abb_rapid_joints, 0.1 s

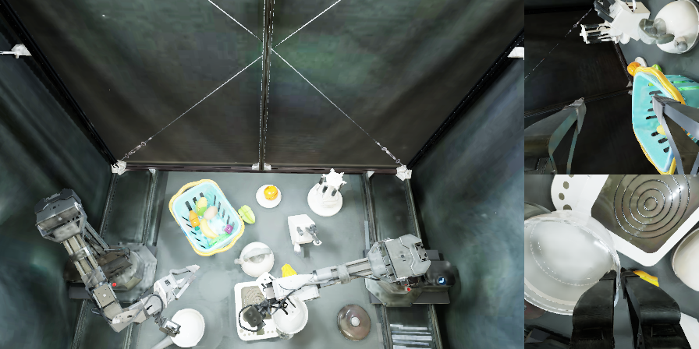R joints 11 16 1 2 73 -29, -91 -60 116, -1 -4 -100, 76 65 -3, 2. L joints -58 -22 49 72 85 -25, -42 192 258, 55 -77 -31, -17 26 -95, 67. Camera -225 18 1247, 45 -2 -89, 1 -100 2
T_ROB_R: MoveAbsJ [11.3,16.5,0.8,1.6,73.2,-28.5], vmax, fine, tool0;
T_ROB_R: g_MoveTo 2.4;
T_ROB_L: MoveAbsJ [-58.2,-22.2,49.1,72.2,85.0,-25.3], vmax, fine, tool0;
T_ROB_L: g_MoveTo 66.9;

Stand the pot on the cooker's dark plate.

T_ROB_R: MoveAbsJ [7.9,26.0,-15.3,2.3,79.3,-36.5], vmax, fine, tool0;
T_ROB_R: g_MoveTo 0.0;
T_ROB_L: g_MoveTo 67.0;
